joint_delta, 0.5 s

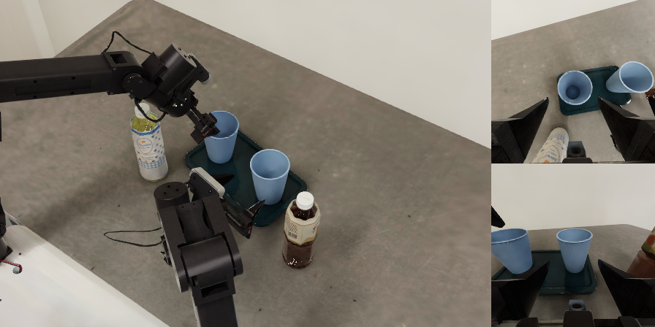R joints 54 114 48 44 64 21, 374 -63 82, 95 -22 -20, -22 -97 1, 89. L joints -27 105 89 -36 -4 -5, 439 88 151, 54 -21 -81, -37 -93 0, 89. Camera -186 -447 1019, 52 35 -78, 56 -83 0

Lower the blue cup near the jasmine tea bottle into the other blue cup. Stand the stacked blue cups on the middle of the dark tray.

R433559539563438452500 L499566531535499497500
